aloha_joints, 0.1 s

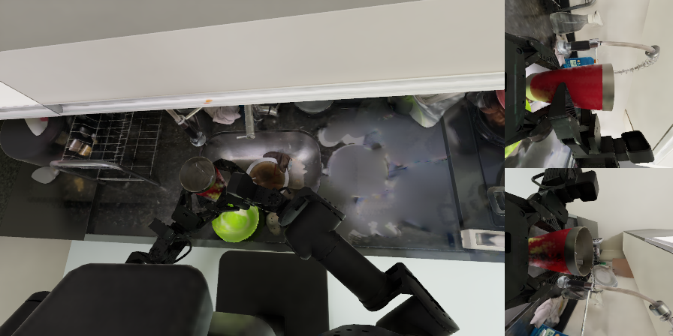R joints -5 -31 39 -126 -19 26 24, 343 114 205, 31 92 -24, 95 -31 0, 82. L joints 38 23 -13 -122 6 -11 -6, 355 81 166, 87 -50 -7, -50 -87 0, 75. Camera 165 -166 876, 30 19 -94, 5 -98 -18
[0.656, 0.402, -0.231, -2.130, 0.112, -0.185, -0.101, 0.80, -0.084, -0.547, 0.685, -2.200, -0.336, 0.445, 0.414, 0.86]

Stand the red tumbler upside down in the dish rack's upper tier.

[0.655, 0.399, -0.231, -2.130, 0.109, -0.184, -0.101, 0.57, -0.084, -0.547, 0.684, -2.199, -0.335, 0.445, 0.415, 0.68]
